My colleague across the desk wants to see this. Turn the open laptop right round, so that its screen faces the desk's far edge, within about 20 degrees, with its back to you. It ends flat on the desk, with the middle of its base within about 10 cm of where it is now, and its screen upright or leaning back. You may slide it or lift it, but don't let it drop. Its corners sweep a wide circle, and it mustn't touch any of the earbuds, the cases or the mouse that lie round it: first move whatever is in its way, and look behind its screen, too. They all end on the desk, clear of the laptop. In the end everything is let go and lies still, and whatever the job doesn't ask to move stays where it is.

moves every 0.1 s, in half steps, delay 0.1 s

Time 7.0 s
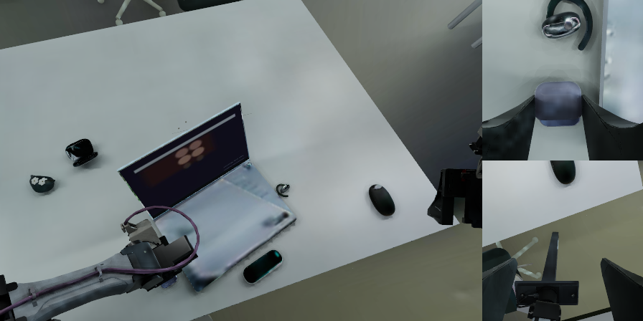C562 R612647298502587549600500496087 L453719279480593530585502553046

L484446485
L475448478506500491500
L466464470503500494500
L448486457
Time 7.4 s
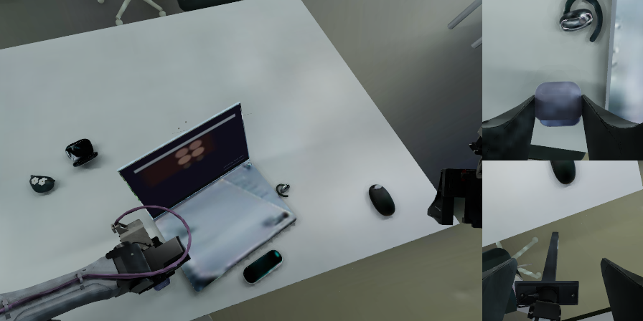C562 R612647298502587549600500496087 L450713277480593530585501552046

L441496452
L434496448
L457496465503498496500
L464502472
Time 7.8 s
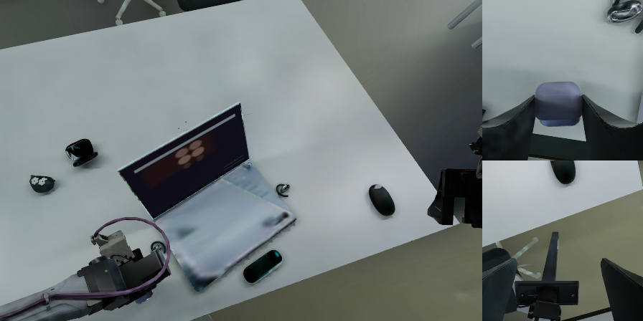C562 R612647298502587549600500496087 L441711269479593530586503551046

L464510472
L462510473
L473506481
L486514489
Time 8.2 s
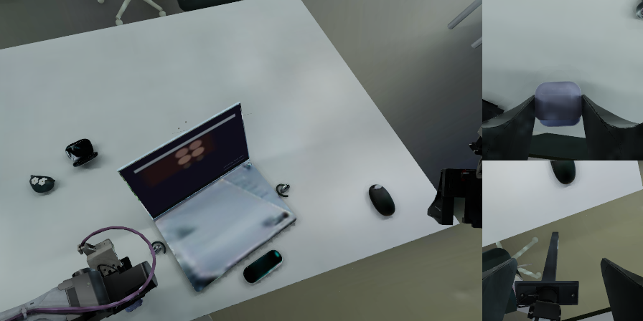C562 R612647298502587549600500496087 L435712264481593531586501551046

L493520493
L493524495
L496516497
L496516497
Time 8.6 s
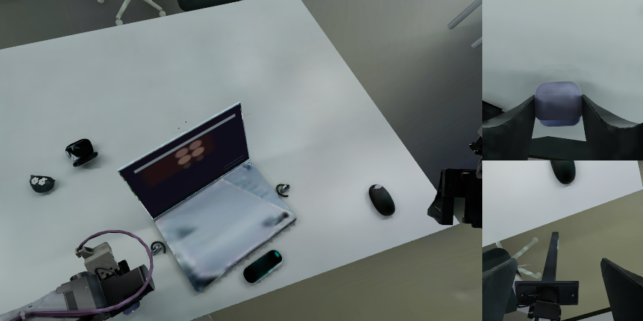C562 R612647298502587549600500496087 L433714263481593531586501551046

L498518500
L498522498
L494524497
L494518497
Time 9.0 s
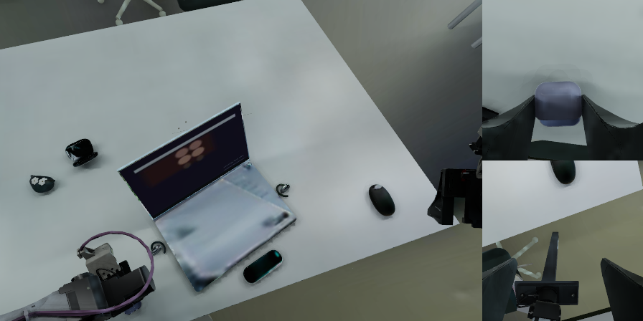C562 R612647298502587549600500496087 L433716263481593531586500551046

L494512497
L496508497
L498506500
L498506500
L498506500
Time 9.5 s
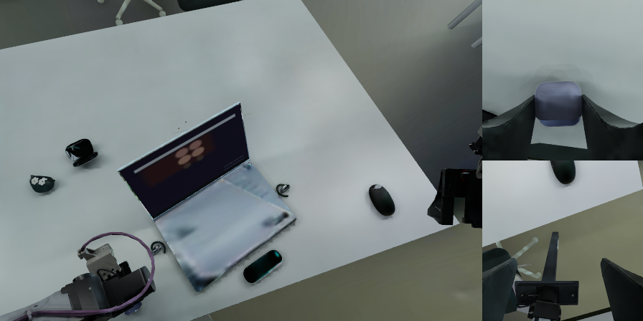C562 R612647298502587549600500496087 L433717263481593531586501551046

L498504500
hold
hold
hold
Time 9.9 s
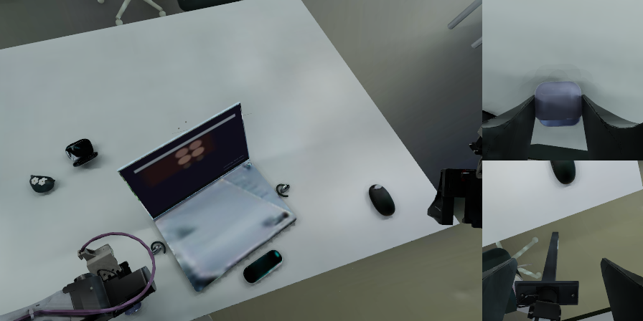C562 R612647298502587549600500496087 L432718263480593530585501552046

R482512513498502502500 L498500500500500500516
R465522527494502501500 L500500500500500500516
R448534542491506503500 L500488500500500500512
R445542550489512502500 L500476500
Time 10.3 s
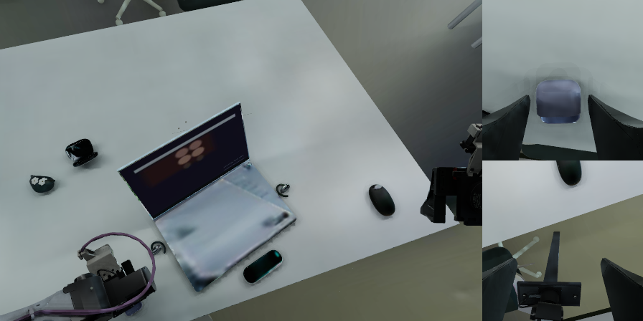C562 R607648301500588548600500499087 L432718263480593530585501552061

R445544548489516502500 L504464503
R446544546491518503493 L513448506
R443544547493518503493 L519436509503500492500
R441546547492518501500 L518434511504500490500
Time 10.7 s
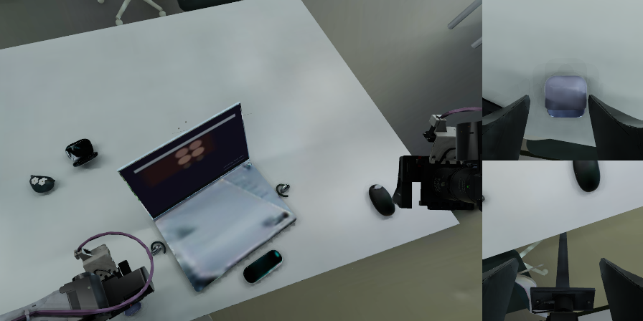C562 R597655308501590544600501496083 L430714262477593528585505552061

R458536534494516501500 L518448511506500491500
R460536536494516499494 L515454507506500491500
R455534539498516500494 L511454506505500493500
R444542545496516499500 L513450506508500491500
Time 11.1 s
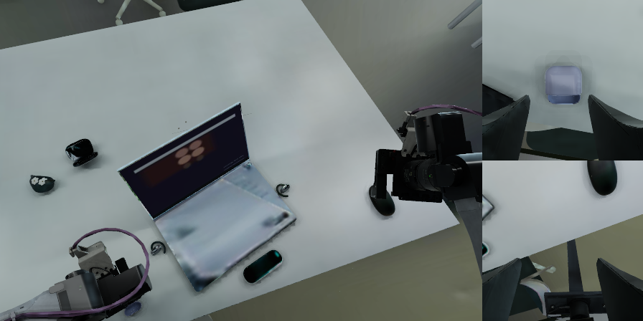C562 R589662314502592539600501492077 L431708262478593529585504552061

R457530538498514500500 L515458509508500491500
R457528538500514500493 L513468508505500493500
R452524545506514501493 L511478506505498495500
R439530551504514501500 L511480506503500494500
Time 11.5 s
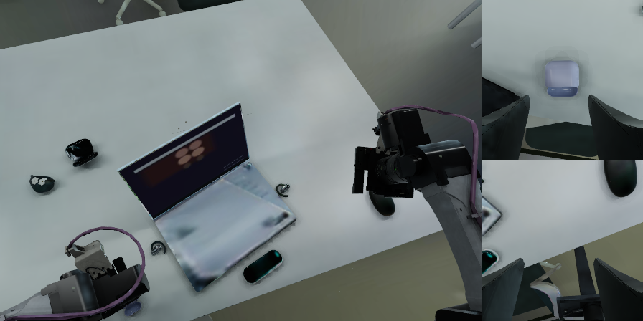C562 R581669318504594535599500488071 L432705262479593530585503552061

R455526539502512500500 L511482506503500494500
R455528541502514500494 L509482506503500494500
R450528544504514501494 L507486505
R439534551504514501500 L504490503
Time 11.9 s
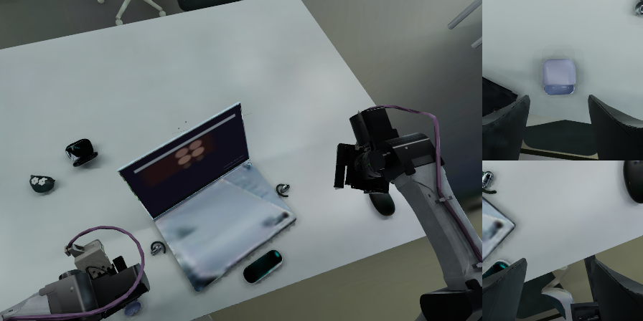C562 R573676324506594532599499484065 L433703262480593531585501553061

R451528538504512501500 L502494502
R453530539504512501494
R448528544506514501494
R439536549506514501500
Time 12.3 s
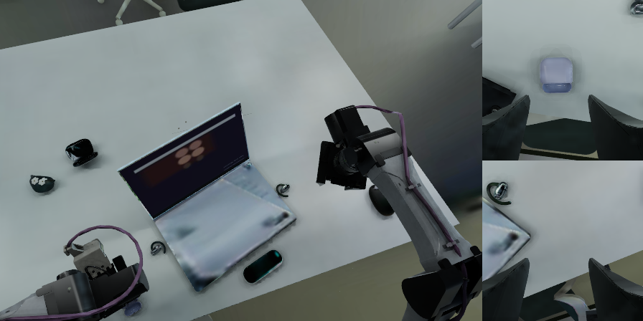C562 R566682328507595530598499481062 L433702263481593531585500553061

R451532538504512501500
R451534537504514501500
R448534542508514501500
R440544543506516501500
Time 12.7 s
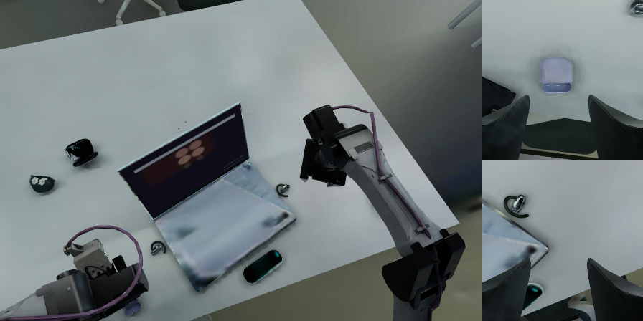C562 R557688333508595530597499477059 L433702263481593531585499553061

R452538533504512501500
R456540531504514501500
R461536530506514501500
R461538530508514499500
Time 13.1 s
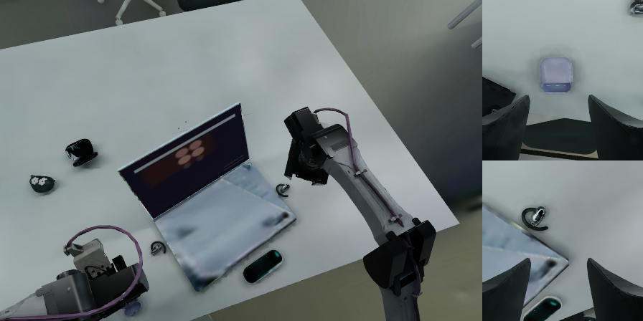C562 R548696338509595529596500472059 L433702263481593531585499553061

R463538526506512499500
R470528523506510499500
R478522521506508501500
R485518518506506501500
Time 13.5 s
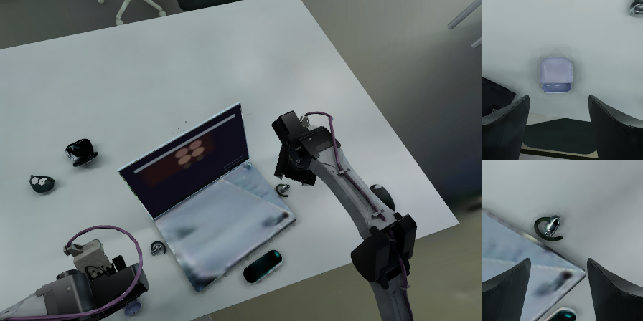C562 R543703340510595529595500468059 L433702263481593531585499553061

R487518516506506501500
R488522512504506499500
R488528508
R491532507
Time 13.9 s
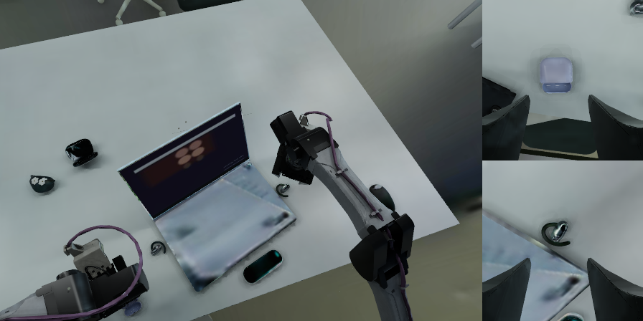C562 R542703342509594532594502466059 L433702263481593531585500552061

R491534507
R493528505
R498526502
R498522500
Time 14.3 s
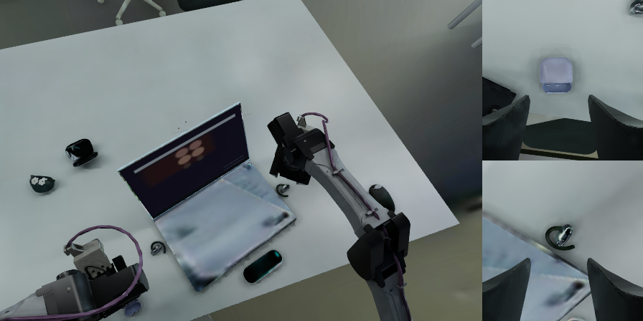C562 R541705343509594532594503466059 L433702263481593531585500552061

R498520500
R498518500
R498518500
R500516500
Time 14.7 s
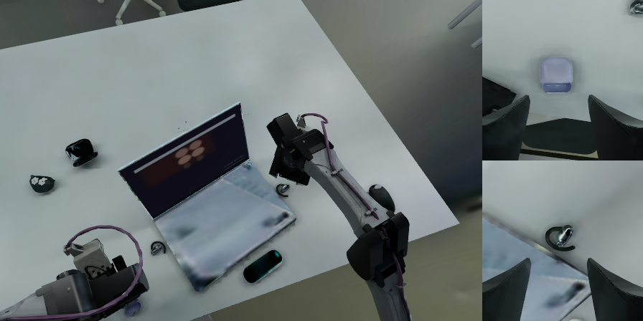C562 R540706343510594532594502466058 L433702263481593531585500552061

R500512500
R502506502
hold
hold
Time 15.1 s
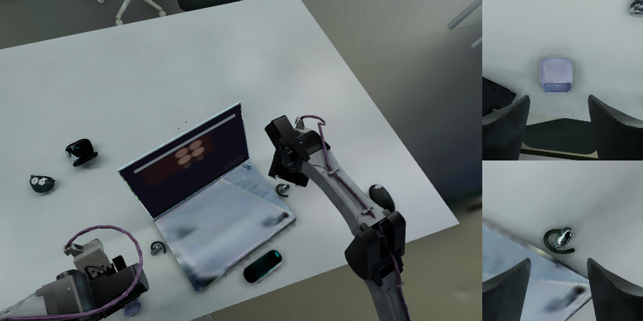C562 R540708343511594531594500465059 L433702263481593531585500552061

hold
R500512500
R500524502
R505534497
R505530497500498500500
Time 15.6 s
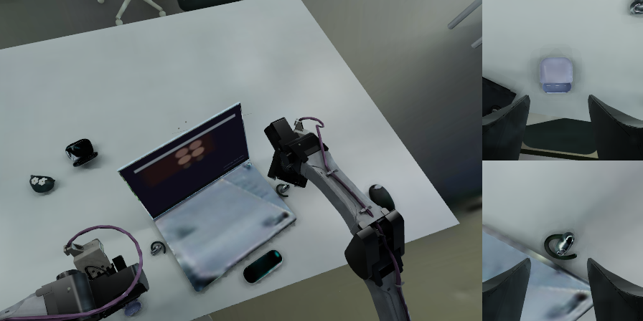C562 R540711343511594532594501465059 L433702263481593531585500552061

R505516497
R505508497
R502502502
R502504498
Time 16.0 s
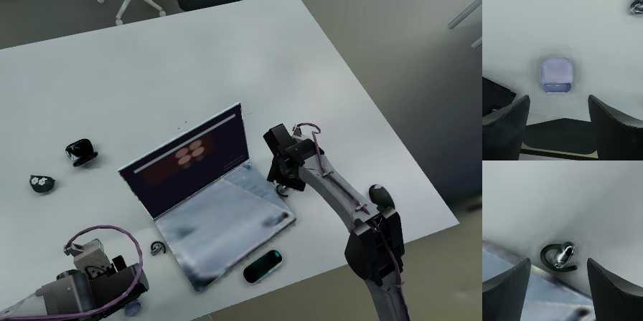C562 R540718343512594531594500465059 L433702263481593531585500552061

R504496499
R502492500
R502492502
R502496502
